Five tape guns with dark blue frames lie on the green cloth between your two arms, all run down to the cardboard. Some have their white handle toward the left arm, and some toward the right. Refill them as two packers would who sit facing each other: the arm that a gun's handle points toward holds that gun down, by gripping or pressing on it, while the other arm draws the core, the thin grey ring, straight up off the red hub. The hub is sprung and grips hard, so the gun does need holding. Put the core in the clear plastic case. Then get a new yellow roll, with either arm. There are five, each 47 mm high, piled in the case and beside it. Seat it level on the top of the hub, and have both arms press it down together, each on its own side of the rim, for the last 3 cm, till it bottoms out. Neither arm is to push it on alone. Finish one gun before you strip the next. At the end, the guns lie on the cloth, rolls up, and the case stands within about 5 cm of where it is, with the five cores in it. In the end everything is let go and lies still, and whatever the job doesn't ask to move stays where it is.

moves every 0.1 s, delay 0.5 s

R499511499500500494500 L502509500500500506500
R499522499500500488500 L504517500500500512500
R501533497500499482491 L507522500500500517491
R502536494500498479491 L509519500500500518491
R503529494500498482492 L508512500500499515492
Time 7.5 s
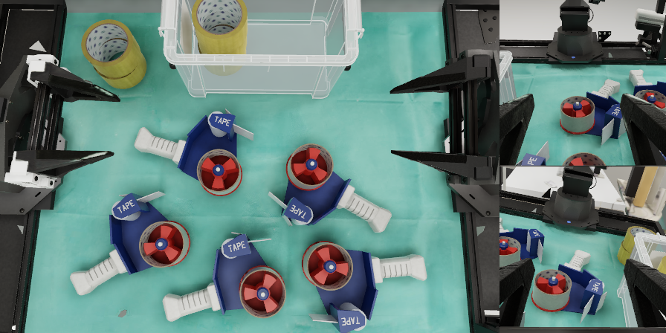C579 R542598278400504503502481598064 L462599280600499494494494400064

R503519494500498487500 L507505500500500510500
R504517493500498487493 L508503500500500511493
R506521492501497485494 L510505500500500514494
R511528490501496479490 L512508500500499518490
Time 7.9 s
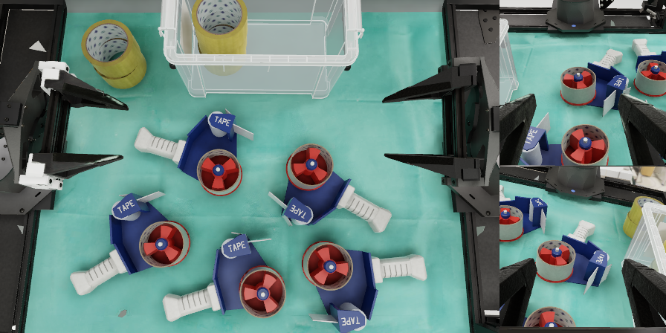C579 R542607278402520503499480598059 L463607280599515495495494400058

R514531488501496476493 L514508500500499521492
R510520488500499482492 L521505502500496517492
R504508490499502490500 L526502503500493513495
R498498490499503496493 L534501504501489510493
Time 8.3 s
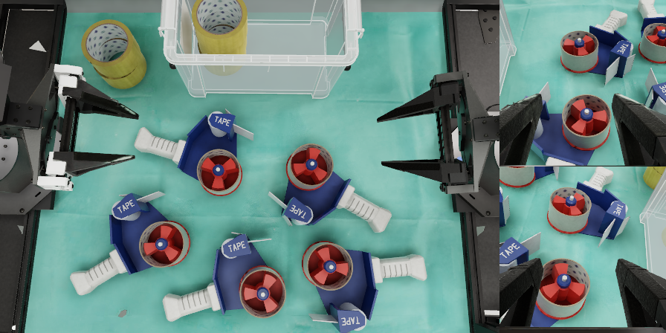C579 R544618277408540501492480598050 L465613281595532495497494400050

R495495490500504497495 L539501506502487510495
R494494488499506497492 L547503508502485511492
R494493486498507497494 L552504509501482513494
R494493486498508497490 L555505510499480514490
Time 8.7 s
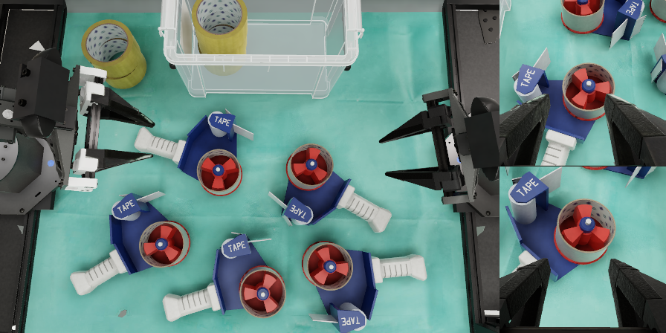C579 R549630273422563500486483598039 L469620281584555498502493400039

R494493486498508497493 L556505509497480513493
R494493486497508497492 L555504509495479512491
R494494486497508497495 L554503509494479512495
R494493487496508497500 L551501510493480511500
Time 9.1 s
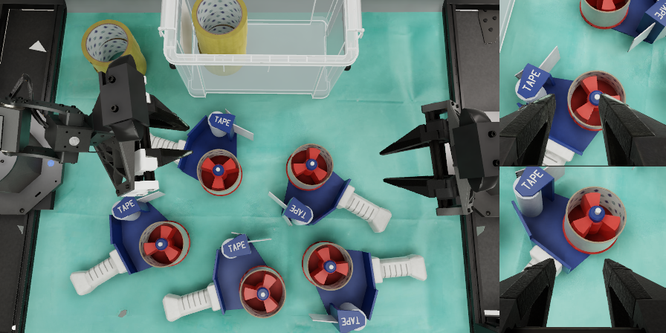C579 R549631270427568504493486599030 L482625283572568511520494402030

R494493487496508498500 L547499512493480509500
R495492489496507498500 L543496512493481507500
R495492489496507499500 L540494512493482506500
R496492491496505500500 L531490511494486504500
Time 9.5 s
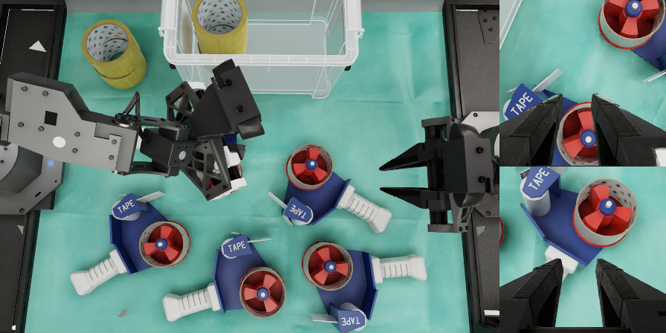C579 R548632266432573510503490599020 L501631285553581524543498410019

R496493492497504501500 L523487510495489501500
R497492495498502501500 L514483508497493498500
R496491496 L507480508499495496500
R497492498 L504479507500497496500
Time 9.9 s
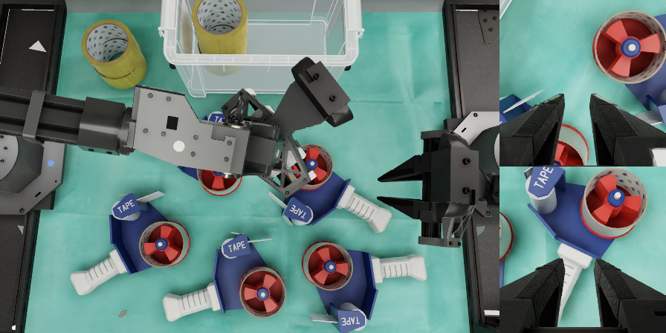C579 R546633263438577513512492599018 L516637286534590527561500421018

R497491498 L503479507500497496500
R497492498 L503480507500498495500
R497492498 L503479507500498495500
R497493498 L502481507500498496500
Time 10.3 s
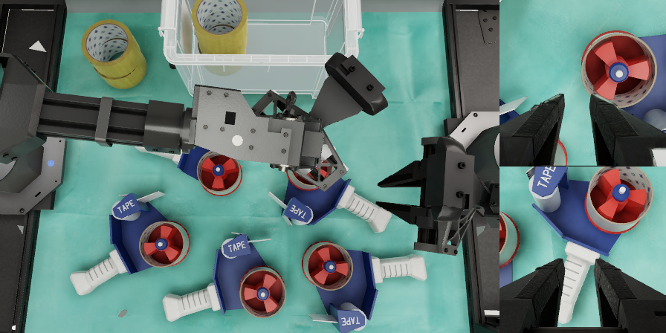C579 R546633261440578514516494599018 L522640287525593526569501427018

R498495499 L501481505500498496500
R499496500 L500486502500499497500
L500492501
L500497499
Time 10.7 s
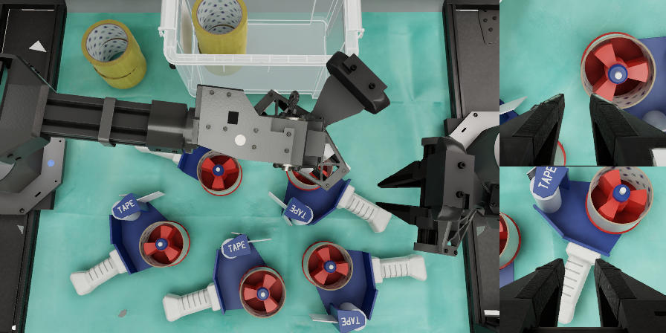C579 R546632261440578514516495599018 L523640288525593526570501428018

hold
hold
hold
hold
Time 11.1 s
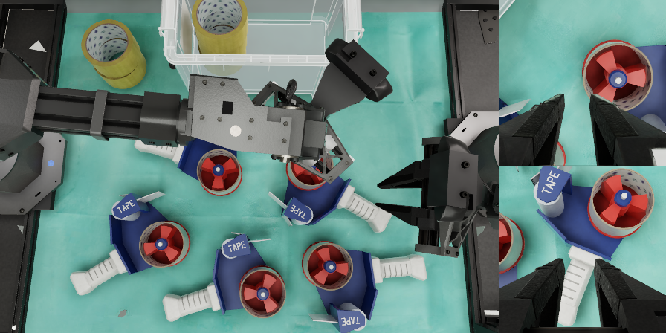C579 R545631261438578514516496599018 L523636289527592526571499430018

hold
R500512500500500496493 L500510499
R500523500500500493493 L499521499500501501500
R500539500498500488485 L499531499
R500551502498501484489 L498538499500500501500
R501553504498502486500 L498540500
R503549504498502490500 L497542499
R504537503499501494500 L497538500500500503500
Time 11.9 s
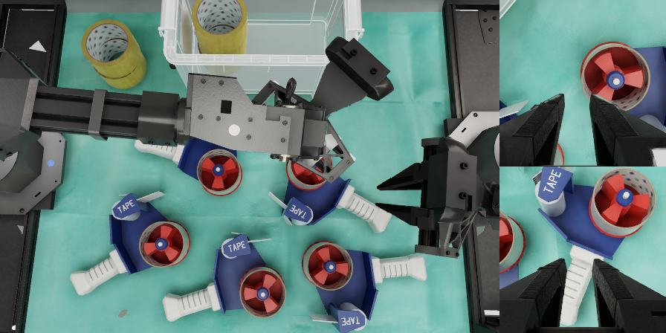C579 R545632260440579513515495599014 L524636289529592526571498429018

R504528504500501497500 L496536499500500503500
R504517505 L496529500500500503500
R505511505 L495523500500501504500
R506508506 L495521500500501505500
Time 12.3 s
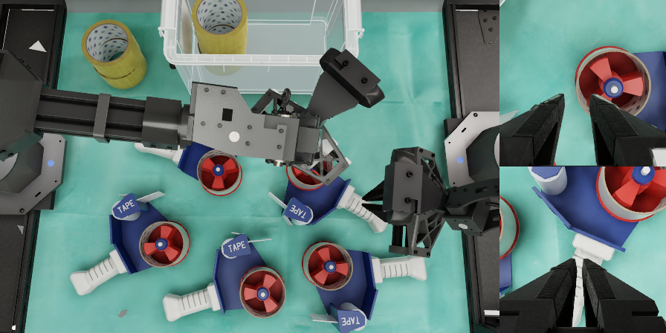C579 R544646259451586511514496599000 L525642289532591526571495429018

R506507505 L495520500500500505500
R506507505 L494521500500500505500
R506507505 L495519500500500504500
R504505504 L495515500500500503500
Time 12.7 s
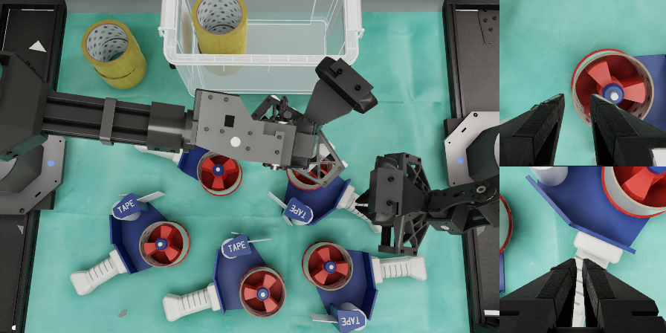C579 R544653259453588510514496599000 L525647289533591525571494430018

R502502503 L497509500
R501501502 L498504500
L499502500
hold
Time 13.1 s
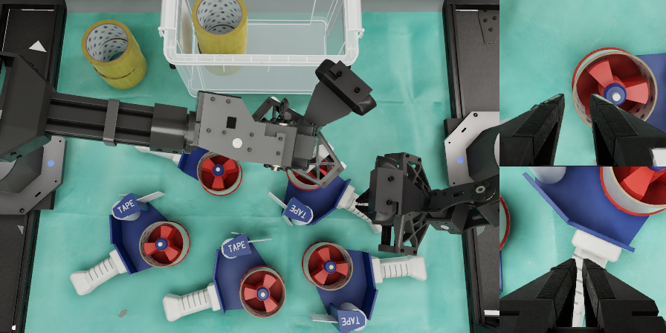C579 R544654259453588510514496599000 L525649289532591525571495429018

hold
hold
hold
R501509501500500499500 L499513501500500501500
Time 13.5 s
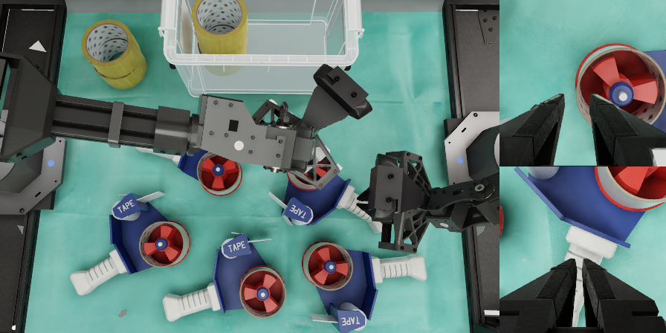C579 R545655260454588511515495599000 L524652289530592525571496429018

R502518501 L498526501500500502500
R502519501 L497531501
R501516500 L498528502
R500510500 L500522502
R500506500 L500518502
R501505501 L500512502
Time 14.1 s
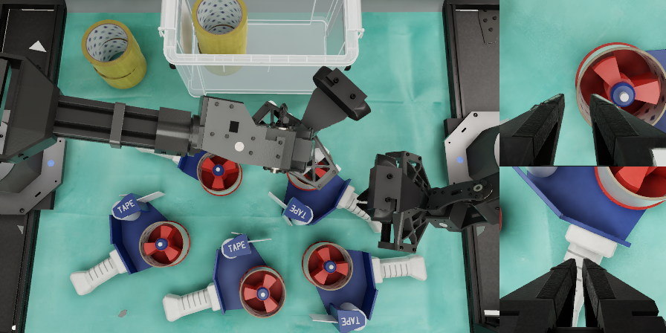C579 R545657260455588511515495599000 L524654289530592525570497429018

R503506502 L499508502
R504505502 L499506500500500500482
R505506503 L499503499500500501482
R506507504 L500501499500500501493
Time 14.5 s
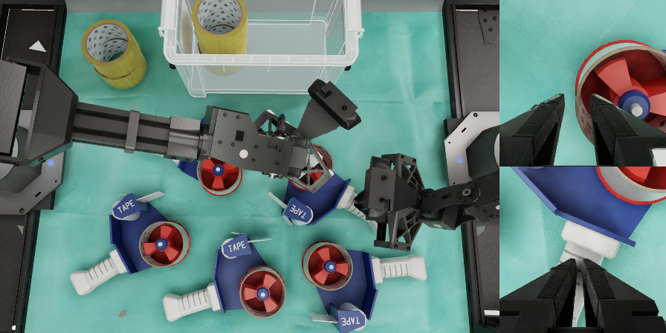C579 R546662260455589511515495599000 L523664289528593525571497429018

R507508504
R507508504 L502497500500499500500
R507508504 L505492500
R507508503 L506484499500500499499
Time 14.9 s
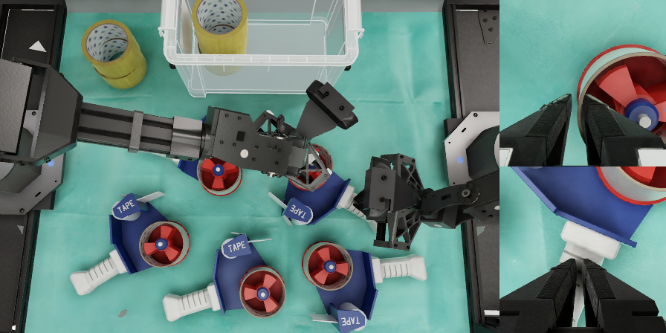C579 R545662261454588511515496599000 L523666289529592525571497429004

R506507503 L508475500500500497499
R507508504 L509470500500500496499
R507508503 L509466500500501495499
R507508504 L509462500500501495499
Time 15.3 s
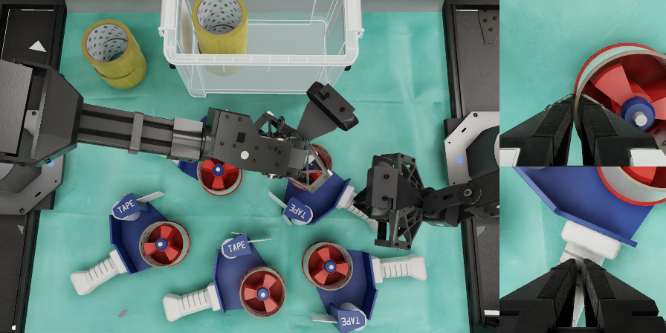C579 R545662261452587510514497599000 L523666289529593525571497429001

R507508504 L510459501500501494499
R507508504 L510454501501500494499
R507508503 L510452501500500493499
R507508503 L510444502500500492499
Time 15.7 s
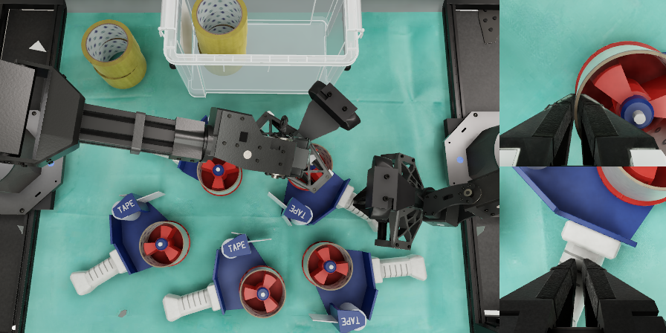C579 R545662261452587510514497599000 L523665289526593525571499430001

R507508503 L510437502500501492499
R506504503 L509431504500501492499
R504500502 L507432507500500492499
R501485501500501498500 L504439512499500494499
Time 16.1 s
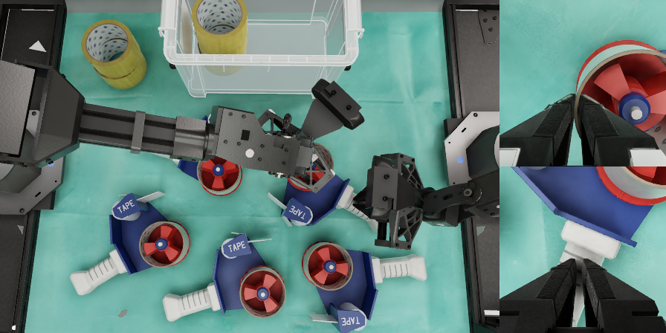C579 R545662261452587509514497599000 L522662289524594525571501430001

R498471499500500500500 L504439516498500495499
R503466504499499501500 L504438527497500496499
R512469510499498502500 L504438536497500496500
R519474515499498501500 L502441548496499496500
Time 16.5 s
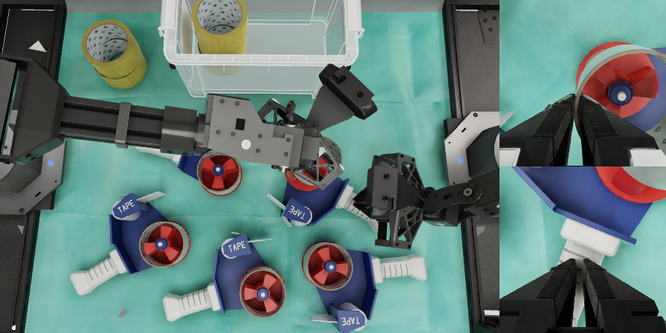C579 R546662261453588510514497599000 L524649289526593525571499429001

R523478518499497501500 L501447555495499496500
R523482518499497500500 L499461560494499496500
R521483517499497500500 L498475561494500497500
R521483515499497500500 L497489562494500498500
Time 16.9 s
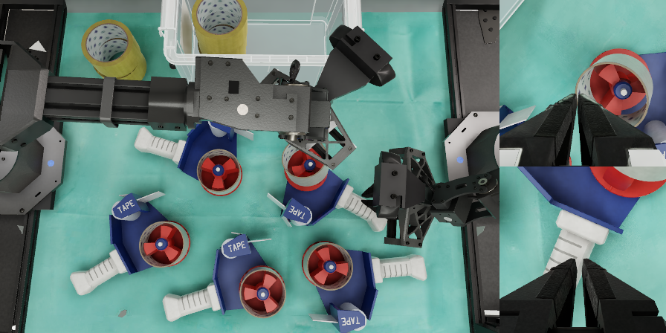C579 R548655262455589510512495599000 L524635295526594523570498429000

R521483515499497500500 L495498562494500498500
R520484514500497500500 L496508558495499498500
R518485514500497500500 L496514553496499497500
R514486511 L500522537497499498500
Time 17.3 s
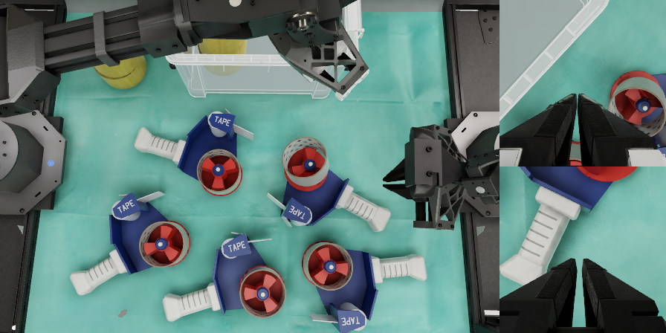C579 R556647268453588508507495600000 L524620313528595517571492430000

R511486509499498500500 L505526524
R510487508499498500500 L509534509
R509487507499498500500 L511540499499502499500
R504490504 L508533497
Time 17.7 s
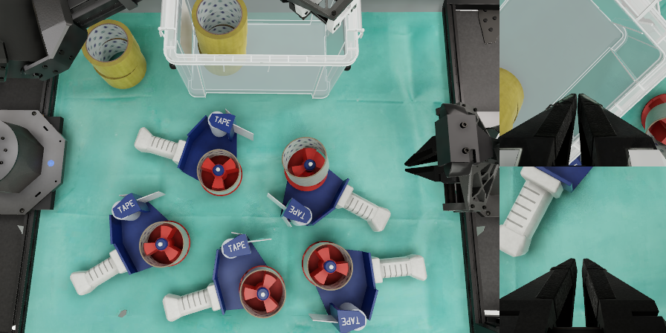C579 R563641273453588505502495600000 L522623334527596510571488431000

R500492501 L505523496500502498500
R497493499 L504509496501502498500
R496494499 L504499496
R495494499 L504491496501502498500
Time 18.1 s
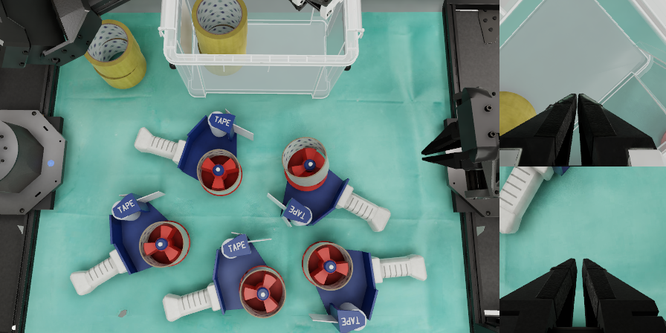C579 R568638277453588504499495600000 L522635343527596508572486432000

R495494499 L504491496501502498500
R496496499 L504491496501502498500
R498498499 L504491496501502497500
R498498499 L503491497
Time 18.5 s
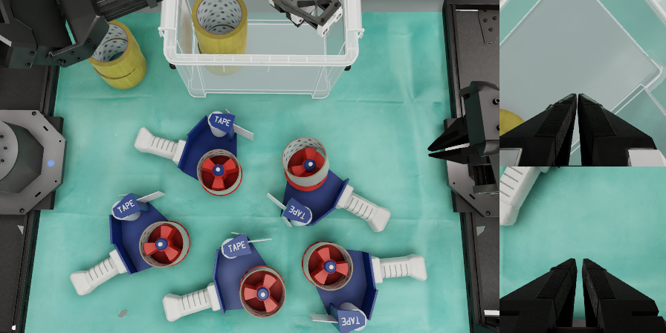C579 R570638278454589503499496600000 L523645343526596507572486432000

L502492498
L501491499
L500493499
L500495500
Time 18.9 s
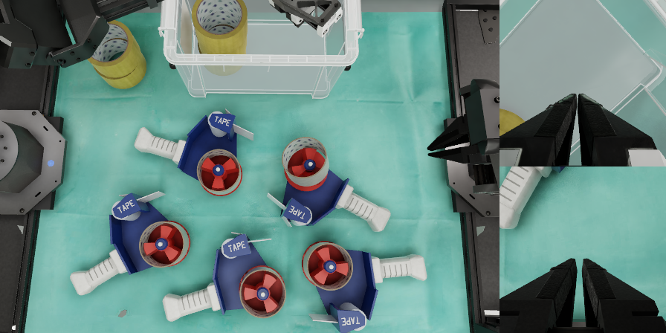C579 R569636278453588503499496600000 L523645343526596507571486432000

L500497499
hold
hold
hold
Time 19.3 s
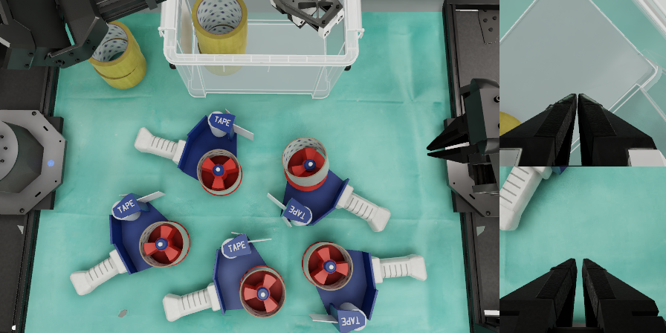C579 R569636278453588503499496600000 L524644342528596507571485431000

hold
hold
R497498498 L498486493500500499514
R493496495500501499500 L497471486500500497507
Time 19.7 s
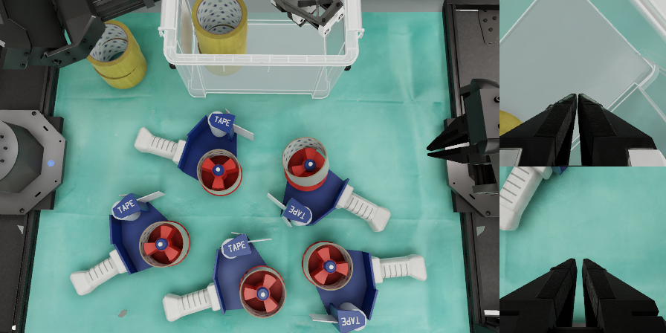C579 R569636278453588503498496600000 L524643342528596508570485431000

R484501488500502499500 L495454468499501495507
R476506482500503500500 L494446455499502493500
R471512478501504500500 L494457441499502492509
R469515477501504500500 L494472432499503492507
R469516478501504501500 L494500432499503493509
R470516479501504501500 L494518436499503494506
R471517479501504501500 L494541443499503493500
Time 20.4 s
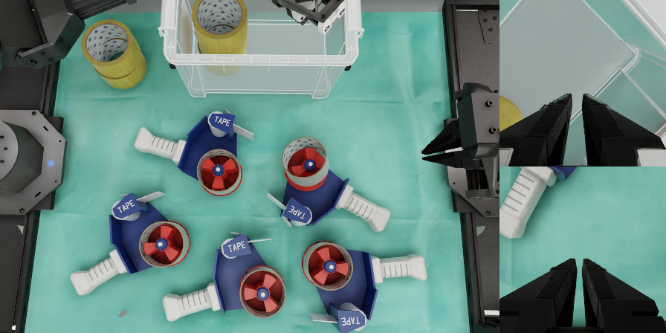C579 R565636275454589504501497600000 L523632336533594508569482430008

R471519479501504501500 L494554446499504492500
R478521484 L495561461498504494500
R486522490500501501500 L496563473497505496500
R493520496 L498550489498503498500
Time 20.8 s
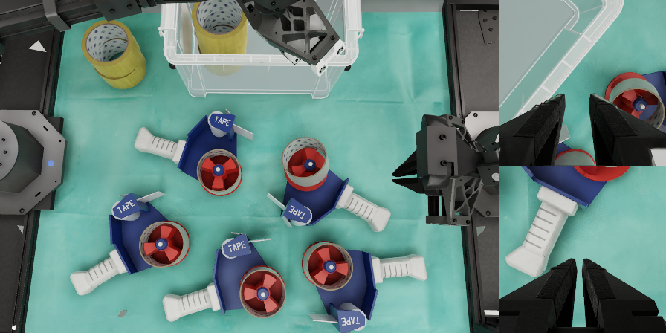C579 R555642268455589507508496600000 L521622313543590505564474428018

R497519500 L499540498
R502513502 L500530501
R504508503 L499524501499499503500
R505504504 L499520501499499503500
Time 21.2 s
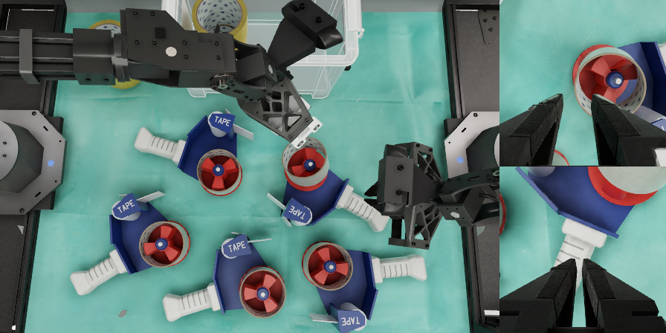C579 R546649261455589510513496599000 L519638294551586501556467424020

R506503504 L499519501500499504500
R506502504 L499518502500500504500
R506502504 L498519501500500504500
R504500503 L500512501
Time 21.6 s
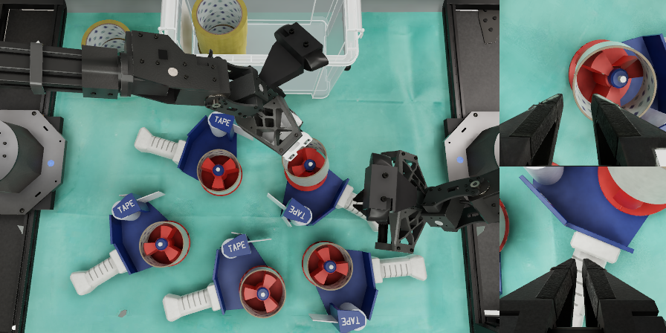C579 R543654260454588509514497599000 L519645293555583499554464424020

R503500502 L500507501
L500504501
hold
hold
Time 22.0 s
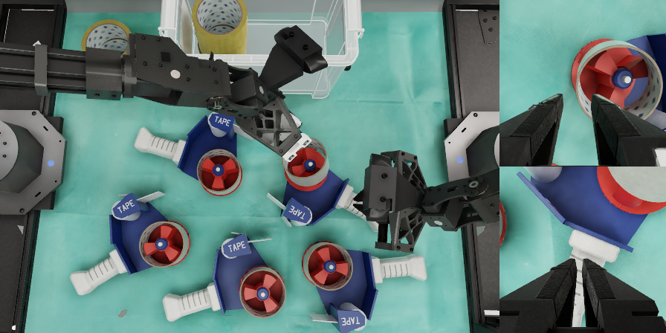C579 R544655260455589510513496599000 L519647293554584499554464424020

hold
hold
R502510500 L504511498498500501500
R504520501501500498500 L508521496497501502500
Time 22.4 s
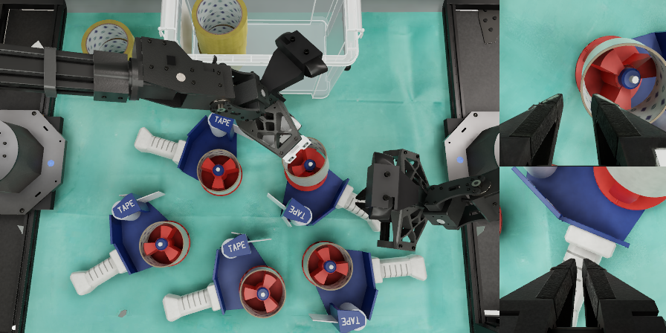C579 R545655260455589510514496599000 L519650293552585499555465424020

R503522500 L510524495497501501500
R502519500 L511520495
R500511499500499500500 L510515495
R499507499500499501500 L510511496
R501506500 L508506496
R503507502 L507501496
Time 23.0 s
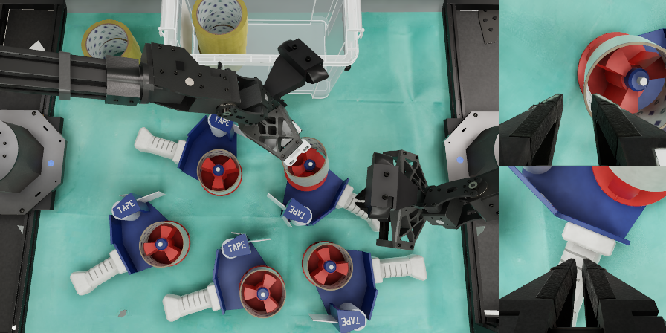C579 R545658261455589510514496599000 L519656292550587497556465425020

R505507502 L506498497500501499479
R505508502 L505496497500501499479
R506508503 L504496500501500499490
R506509504 L502498503
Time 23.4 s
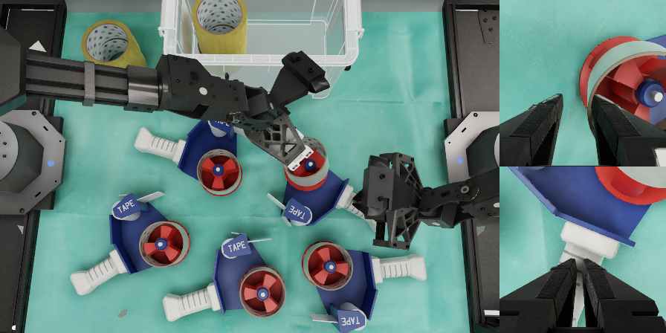C579 R545662261454588510514496599000 L521663291550587496556465425020

R507509503 L503489502
R506508503 L503480503500500498500
R506508503 L503475502
R506508503 L503470502500499497499
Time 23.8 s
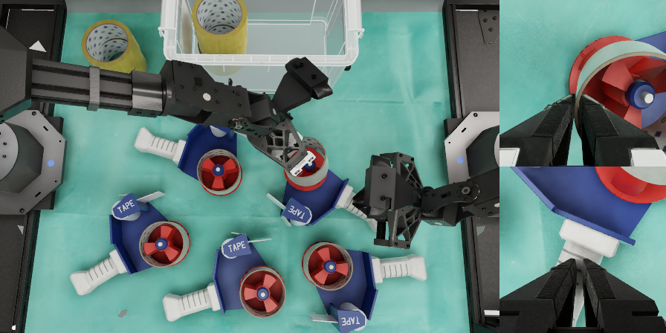C579 R545662261453588510514496599000 L522663289550586496555464424002

R506508504 L504465502500499496499
R506508503 L504463502500499496499
R506508503 L503459502500500496499
R506508503 L503456502500500497499
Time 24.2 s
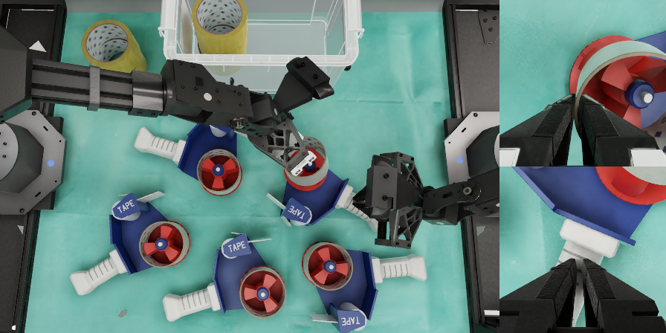C579 R545662261452587509513497599000 L522662289549587496555465424002

R504502502 L503451504501498497499
R502497501 L502449507501496498499
R500484501 L502448516501496500499
R497471500500500500500 L502446524501497501499
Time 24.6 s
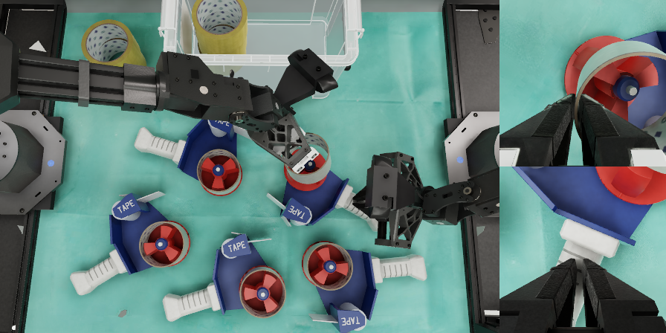C579 R545662261452587509513497599000 L522656289549587496555465424002

R503468505499499501500 L501446537500498502499
R512472511499499501500 L500447545499498504499
R517477516499499500500 L499449547499498505499
R520482519499498500500 L499456545498497506499
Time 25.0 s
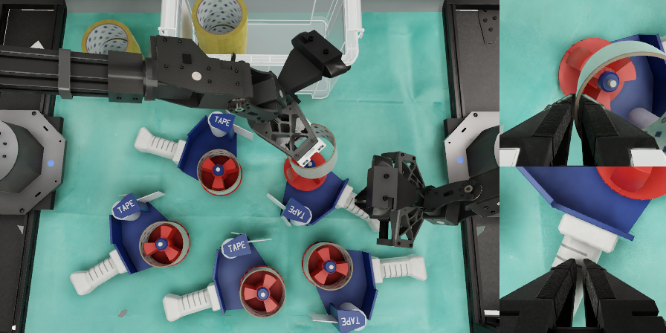C579 R547662261454588510512495599000 L522645291548588497557466425002

R520485519499498499500 L499467545498497505499
R519486518499499499500 L499476547499497505499
R520485517500498499500 L498491554499496506499
R521485517500498499500 L497500559499495506499
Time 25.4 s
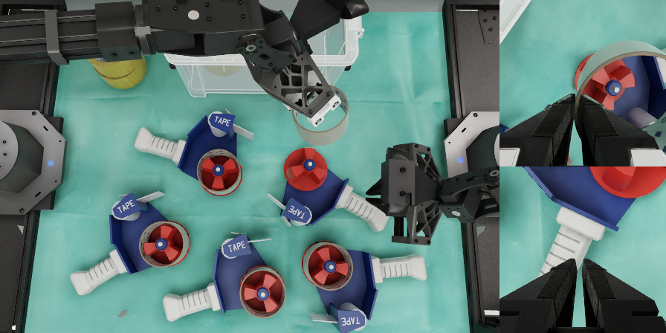C579 R550652263454588509509495599000 L523629303544590498560469427002

R520485517500498499500 L497512556500494506499
R519487516499498499500 L496519551500495506499
R515487514 L499525533501498505499
R511487511499499500500 L501527520502500505499
